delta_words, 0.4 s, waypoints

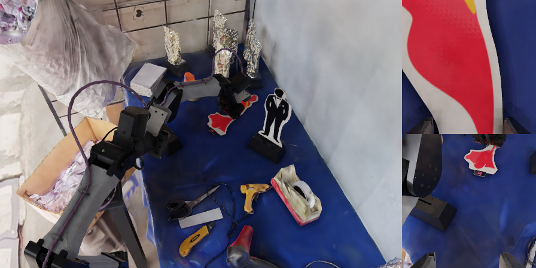R -114 743 593, 33 58 74, 89 6 -45, 35. L 144 1084 975, 27 93 25, 67 1 -75, 39. Camera 1101, 0 78 62, 100 0 0

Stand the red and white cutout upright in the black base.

R right 0 open 1 L right 14 up 90 near 4 tipaway 2 ccw 1 tipright 14 close 39
